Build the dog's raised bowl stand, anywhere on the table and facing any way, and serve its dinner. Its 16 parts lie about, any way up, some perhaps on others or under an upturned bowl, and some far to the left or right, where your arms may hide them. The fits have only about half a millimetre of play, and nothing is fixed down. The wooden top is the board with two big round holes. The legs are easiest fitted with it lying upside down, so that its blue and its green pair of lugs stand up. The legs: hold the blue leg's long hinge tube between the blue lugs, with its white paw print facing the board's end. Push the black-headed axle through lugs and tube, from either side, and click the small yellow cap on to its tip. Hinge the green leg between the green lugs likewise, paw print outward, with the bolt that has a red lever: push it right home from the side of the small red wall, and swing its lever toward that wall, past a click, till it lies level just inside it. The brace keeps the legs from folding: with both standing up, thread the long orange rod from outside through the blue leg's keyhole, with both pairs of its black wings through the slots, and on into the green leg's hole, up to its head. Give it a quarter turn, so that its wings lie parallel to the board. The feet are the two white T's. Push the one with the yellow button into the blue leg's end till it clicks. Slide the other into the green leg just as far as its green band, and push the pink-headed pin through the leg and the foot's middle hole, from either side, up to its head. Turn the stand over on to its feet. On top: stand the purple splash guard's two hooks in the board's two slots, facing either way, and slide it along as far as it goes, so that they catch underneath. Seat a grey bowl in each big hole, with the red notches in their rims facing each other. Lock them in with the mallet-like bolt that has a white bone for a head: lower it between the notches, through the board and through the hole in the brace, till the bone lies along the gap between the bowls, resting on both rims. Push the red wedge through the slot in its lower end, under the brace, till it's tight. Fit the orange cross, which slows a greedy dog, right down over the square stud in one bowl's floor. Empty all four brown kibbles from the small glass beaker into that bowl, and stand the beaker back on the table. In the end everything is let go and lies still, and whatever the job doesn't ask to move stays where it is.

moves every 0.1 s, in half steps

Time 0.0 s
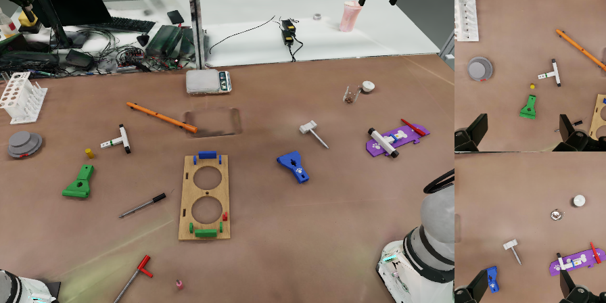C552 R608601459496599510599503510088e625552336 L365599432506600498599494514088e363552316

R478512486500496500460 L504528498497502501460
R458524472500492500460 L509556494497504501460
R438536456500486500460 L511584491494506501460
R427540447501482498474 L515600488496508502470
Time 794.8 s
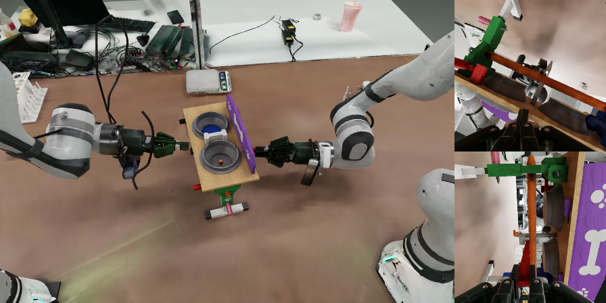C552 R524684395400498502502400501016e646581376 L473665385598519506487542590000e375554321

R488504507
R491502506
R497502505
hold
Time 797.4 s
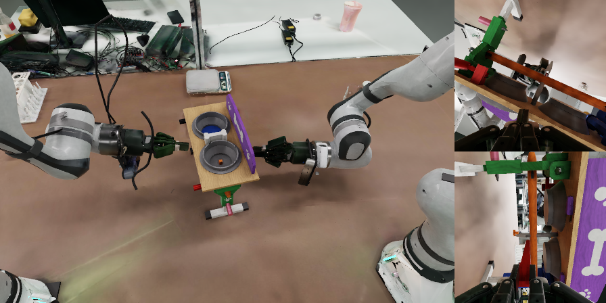C552 R522684395400497503503400501016e647583377 L472665384598520506487541590000e375554320

R474500495
R472504496
R474506500
R479506503e498516511
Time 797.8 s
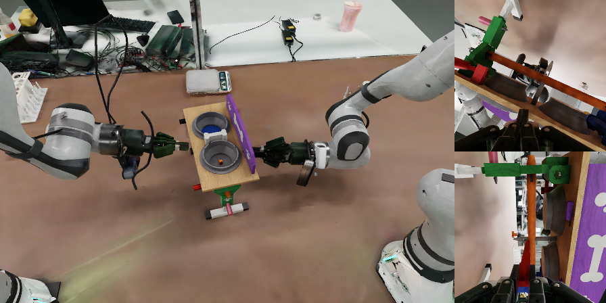C552 R521683394400497502503400499016e646583378 L472665384598519506487541590000e375554320

R482508505e501516510
R486508507498506499490
R486506510497506501490
R488506511497508501490
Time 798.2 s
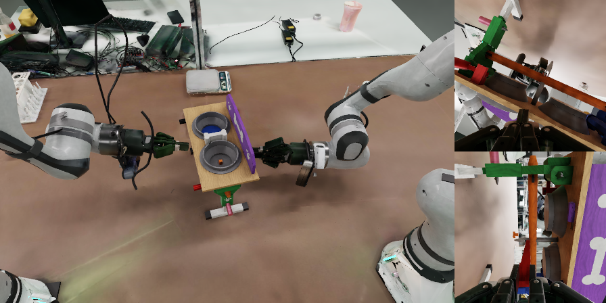C552 R520684394400498502502400499016e646583378 L472665384598519506487541590000e375554320

R490506508496506502490
R489506505
R493504503
R495504504
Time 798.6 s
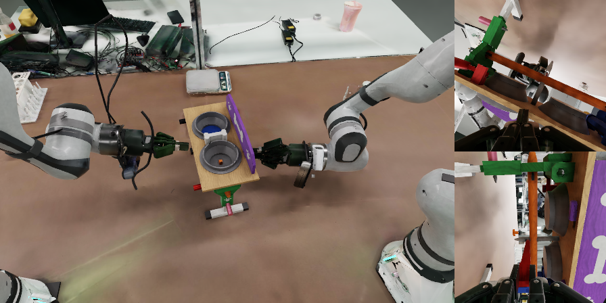C552 R519684394400497504503400501016e646585379 L472665384598519506487541590000e375554320

R497502508
R499500509
R500500507
hold
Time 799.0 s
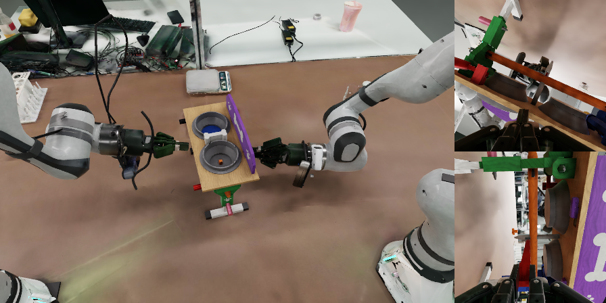C552 R519684395400496505504400501016e647586379 L472665384598519506487541590000e375554320

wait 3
R501500496
R499500494499498497490
R499500494
R501500496
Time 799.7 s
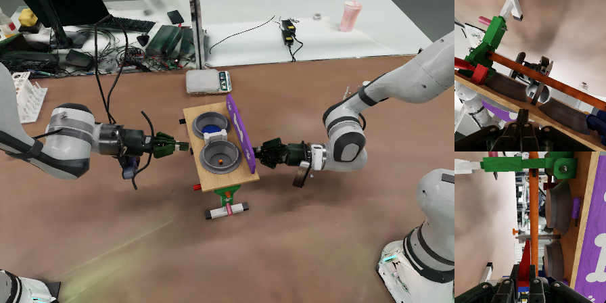C552 R518685394400497504503400500016e646586379 L472665384598519506487541590000e375554320

hold
hold
hold
hold
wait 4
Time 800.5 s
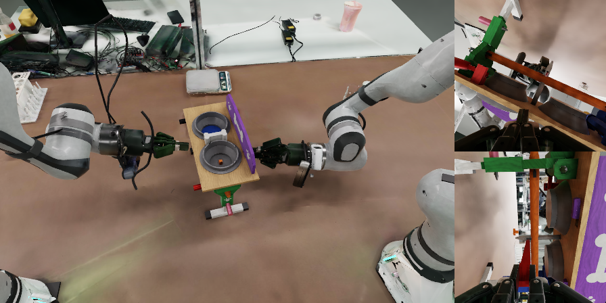C552 R518685395400497504503400500016e646585379 L472665384598519506487541590001e375554320

hold
hold
R501500496
R501500496
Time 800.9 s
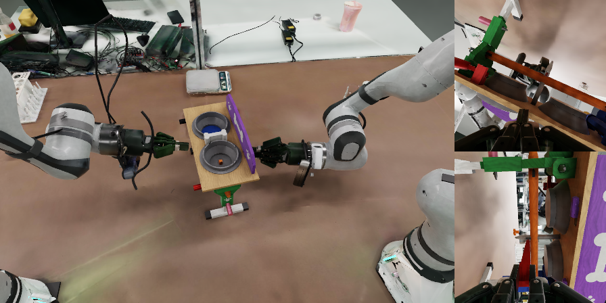C552 R519684395400498504502400500016e646585379 L472665384598519506487541590000e375554320

R501500496
hold
hold
hold
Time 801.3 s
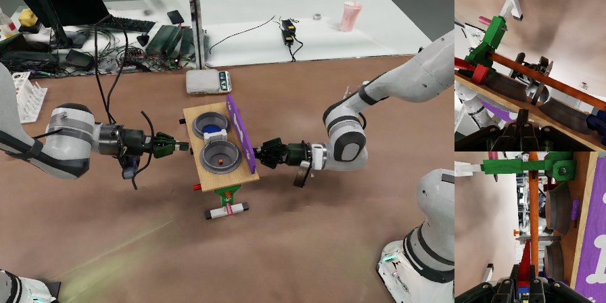C552 R519685394400498504502400501016e646585379 L472665384598519506487541590000e375554320

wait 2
R497498501499498502490
R494498501
R491498499
R488498499
R487500498
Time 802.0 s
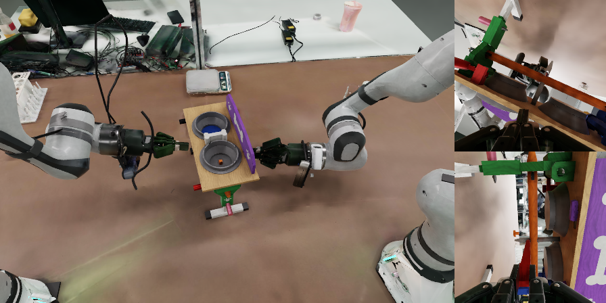C552 R518684393400498503502400501016e646585379 L472665385598519506487541590001e375554320

R486500500
R486502503e508518510
R485502504e509520511
R484502506
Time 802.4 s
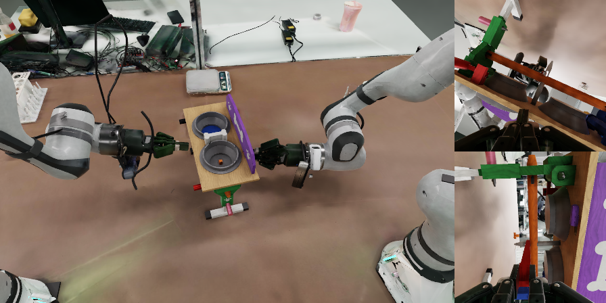C552 R517684392400498502502400501016e645585379 L472665385598519506487541590000e375554320

R485502509
R486502510
R483502511
R485502512
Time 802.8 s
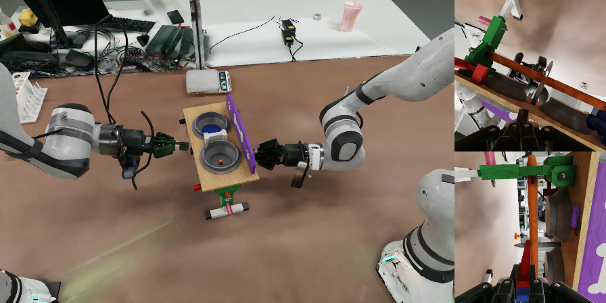C552 R516684392400499502501400501016e645584379 L472665385598519506487541590000e375554320

R486502510
R486502510
R486502510
R486502510
R488502511
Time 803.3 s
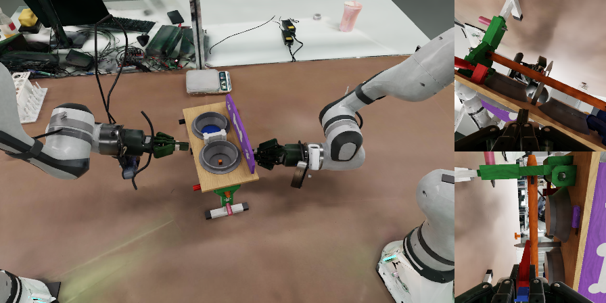C552 R515684392400499502501400501016e645585379 L472665385598519506487541590000e375554320

R488502511
R489502509
R493502507
R495502504
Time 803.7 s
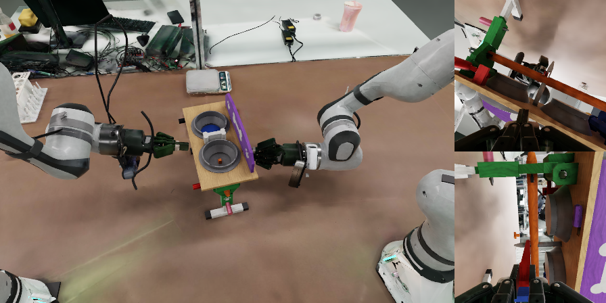C552 R514684393400498503502400502016e645587380 L472665385598519506487541590000e375554320

hold
hold
R504498501
R506498502
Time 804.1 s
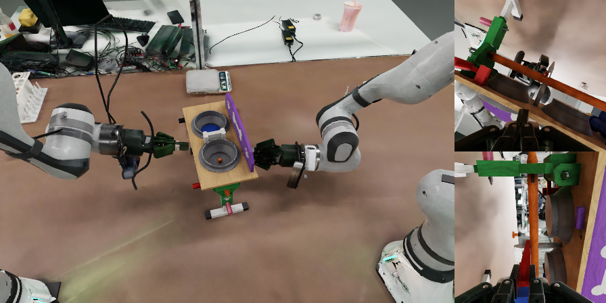C552 R513684393400497503503400502016e646589381 L472665385598519506487541590001e375554320

R506498502
R506498502
R506498502
R506498502
R506500502
R506502502
R513502502
R518502502
R522502503
R526502500
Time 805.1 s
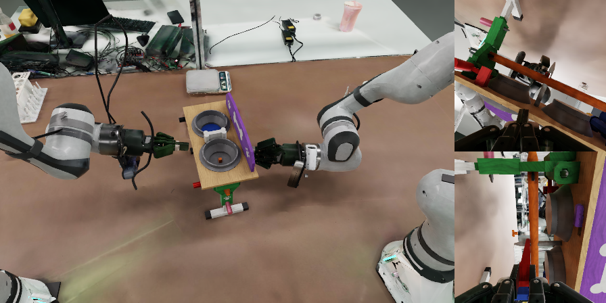C552 R514684394400497504503400501016e647589381 L472665384598519506487542590001e375554320

R529502500
R532502499e519490489
R529502495e515490488
R523502491
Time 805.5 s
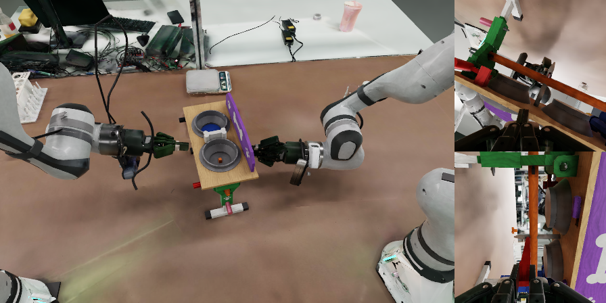C552 R517684397400496506504400500016e649589380 L472665384598519506487542590001e375554320

R517504482497494498490
R509504475497492498490
R505504470497490498490
R505504474497492498490
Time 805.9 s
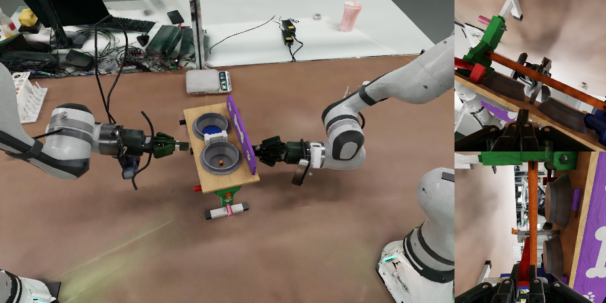C552 R518684396400496504504400500016e650588380 L472665384598519506487542590001e375554320

R505504484497494498490
R506502492
R504502498
hold
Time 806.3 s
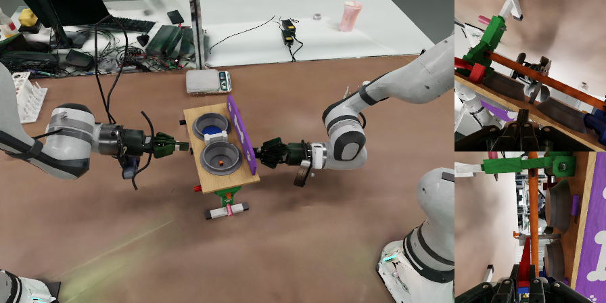C552 R519685394400497502503400501016e649588380 L472665384598519506487542590001e375554320

hold
hold
hold
hold
hold
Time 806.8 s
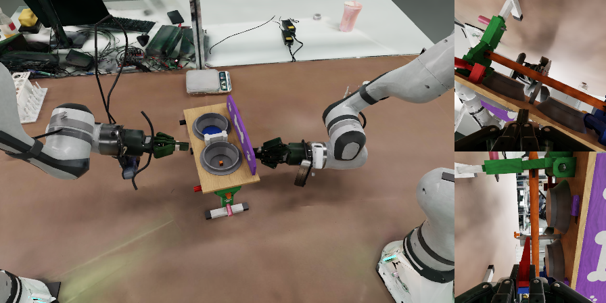C552 R519685394400498502502400501016e649587379 L472665384598519506487542590001e375554320

hold
R498498503
R499498504
R499498504
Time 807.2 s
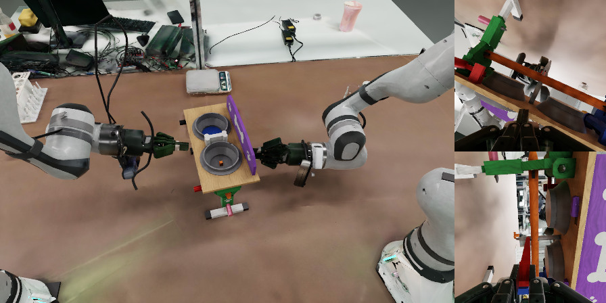C552 R519685394400498502502400501016e649587379 L472665384598519506487542590001e375554320

R499498504
R498500503
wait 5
R498500503500504500490
R499500502500508500490
R499500502500510500490
R500500500500514500490
R498500499500516500490
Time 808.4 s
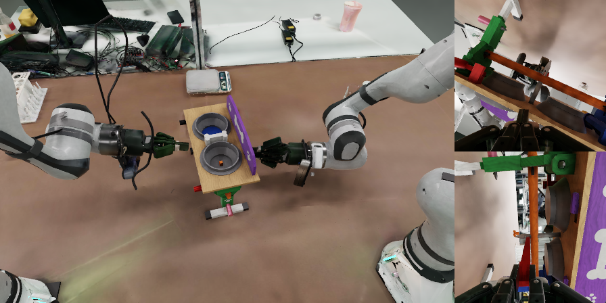C552 R519685395400498504503400502016e649587379 L472665384598519506487542590001e375554320

R499500494500518500490
R497500491500514500490
R494498491500510500490
R494498494502508501490
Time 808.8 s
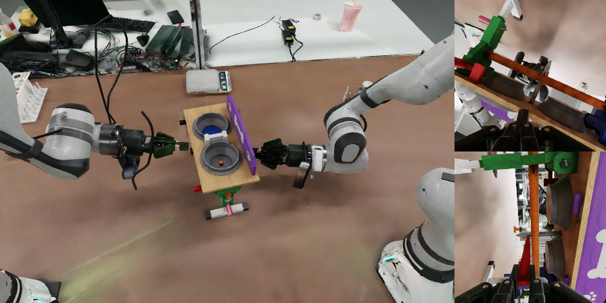C552 R519685394400498507502400502016e649587379 L472665384598519506487542590001e375554320

R493498496502508501490
R495498497502508501490
R495498497500508500490
R495498497500508500490
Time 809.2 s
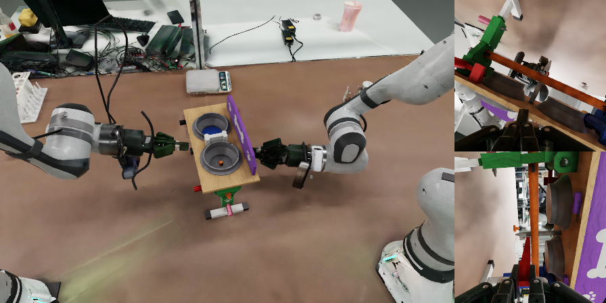C552 R518685395400498508503400501016e649587379 L472665384598519506487542590001e375554320

R497500493500506500490
R499500494
hold
hold
